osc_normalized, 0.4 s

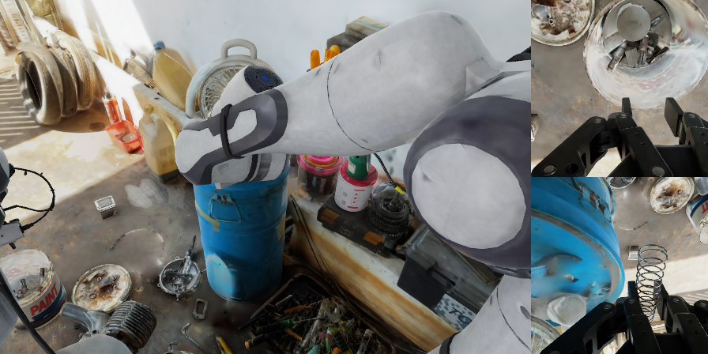R 538 123 603, 39 41 -83, -59 80 11, 21. L 539 696 298, 17 12 -98, -57 82 0, 38. Camera -110 5 1150, 74 -4 -67, -3 -100 2

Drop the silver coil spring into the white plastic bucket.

[-0.027, 0.119, -0.008, 0.069, -0.111, 0.252, 1.00, -0.030, -0.212, 0.271, -0.221, -0.047, -0.164, 0.16]
